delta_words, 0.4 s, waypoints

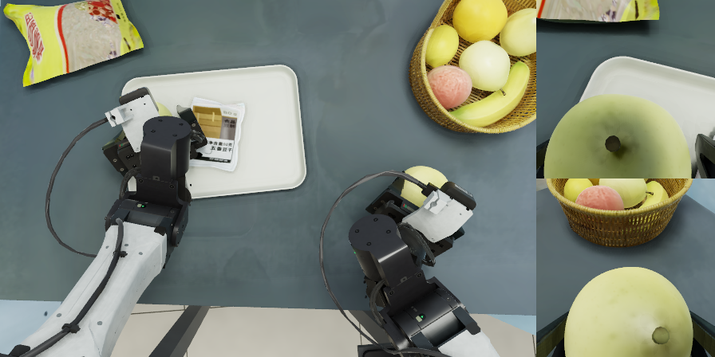R 245 618 35, 45 52 72, 85 0 -53, 75. L -180 665 149, -31 66 68, 91 -1 42, 98. Camera 703, 2 100 9, 100 -2 0

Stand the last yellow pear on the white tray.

R right 2 up 8 away 1 tipaway 1 close 5 L right 11 up 41 near 31 tipnear 2 open 1
